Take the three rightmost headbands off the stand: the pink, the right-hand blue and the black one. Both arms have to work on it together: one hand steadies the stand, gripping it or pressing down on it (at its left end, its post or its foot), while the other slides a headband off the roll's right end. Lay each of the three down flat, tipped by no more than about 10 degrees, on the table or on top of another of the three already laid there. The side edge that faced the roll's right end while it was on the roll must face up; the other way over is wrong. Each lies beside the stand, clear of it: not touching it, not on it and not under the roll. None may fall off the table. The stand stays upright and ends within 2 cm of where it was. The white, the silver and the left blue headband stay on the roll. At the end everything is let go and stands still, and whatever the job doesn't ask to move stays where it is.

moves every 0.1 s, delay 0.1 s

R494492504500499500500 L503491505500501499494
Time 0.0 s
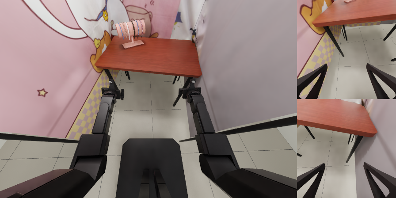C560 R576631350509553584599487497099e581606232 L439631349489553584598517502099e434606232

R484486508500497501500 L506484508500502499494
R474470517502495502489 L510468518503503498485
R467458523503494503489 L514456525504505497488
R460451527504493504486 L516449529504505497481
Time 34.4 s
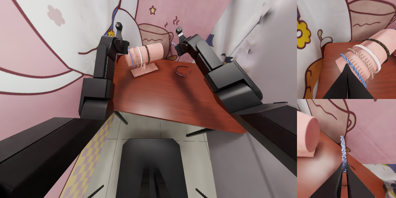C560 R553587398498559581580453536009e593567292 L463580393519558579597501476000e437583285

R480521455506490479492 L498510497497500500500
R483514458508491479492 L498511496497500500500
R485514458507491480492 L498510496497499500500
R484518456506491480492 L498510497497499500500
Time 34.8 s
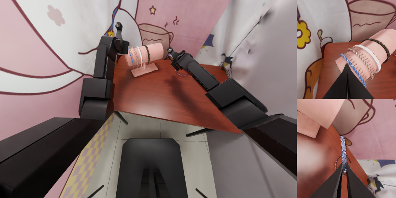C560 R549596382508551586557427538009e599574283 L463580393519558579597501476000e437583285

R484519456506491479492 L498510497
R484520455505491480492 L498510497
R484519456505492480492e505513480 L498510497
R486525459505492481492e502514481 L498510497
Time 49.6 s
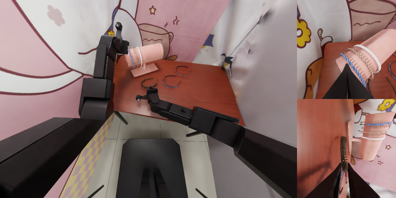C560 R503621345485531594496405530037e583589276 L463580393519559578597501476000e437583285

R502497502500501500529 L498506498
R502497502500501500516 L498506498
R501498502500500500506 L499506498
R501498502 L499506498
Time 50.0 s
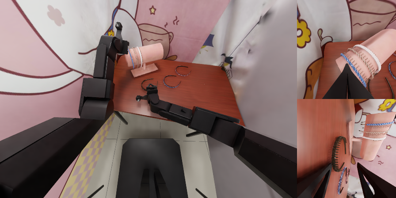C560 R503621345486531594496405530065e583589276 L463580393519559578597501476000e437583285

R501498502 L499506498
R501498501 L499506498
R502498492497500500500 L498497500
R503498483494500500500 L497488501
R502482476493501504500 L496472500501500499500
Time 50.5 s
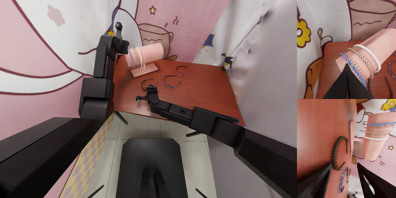C560 R503622343486534593495406534065e583589276 L462580392518561577597501476000e437583285

R505475471491503506500 L496457499506500498500
R502466478495503510492 L495455490512500497500
R499462486497503512492 L493455481517500495500
R501472492498503508494 L490470479514499496500
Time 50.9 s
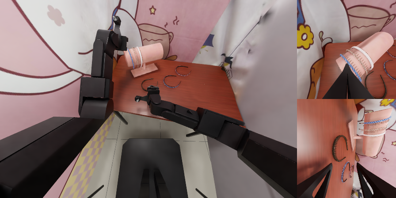C560 R504613334487544589505411544060e587589274 L463571389521557580597500475000e437583285

R502479494499502506500 L490485482510499498500
R502492495499501503500 L494483492507499498500
R502496497 L494482497505499499500
R503501498 L495484500504500499500
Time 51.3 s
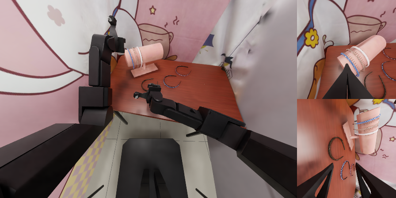C560 R503606333486544589513412546056e587589273 L462569384521549584597500475000e436588279

R503500499 L495486500504500499500
R503500499 L494486500504499499500
R503500499 L494486500503499499500
R502500499 L496490500
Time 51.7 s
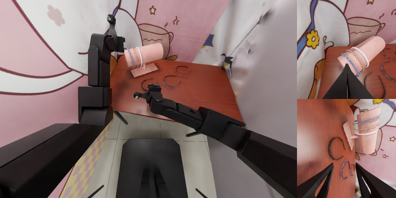C560 R504607333486544589513412546056e588589273 L461568384522548585597500475000e436588279

L498492501
L499494501
L500496500
L500497500
L500497501
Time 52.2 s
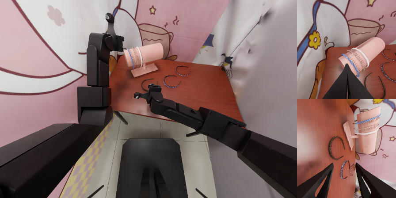C560 R504607332486544589512412546056e588590273 L461567383522547586597500475000e436588279

L500498501
hold
hold
L500498501
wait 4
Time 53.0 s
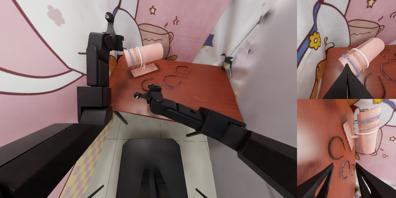C560 R504607332486544589513412546056e588590273 L461566384522547586597500475000e436588279

hold
hold
hold
hold
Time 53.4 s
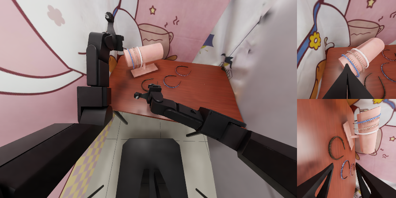C560 R504607332486544589513412546056e588590273 L461566384522547586597500475000e436588279

hold
hold
hold
hold
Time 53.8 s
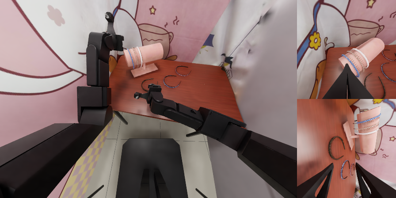C560 R504607332486544589513412546056e588590273 L461566384522547586597500475000e436588279

hold
hold
hold
hold
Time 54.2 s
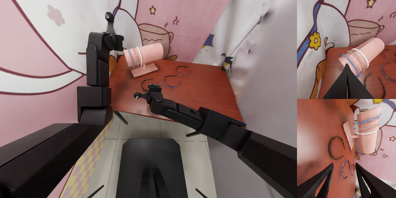C560 R504607332486544589513412546056e588590273 L461566384522547586597500475000e436588279

done
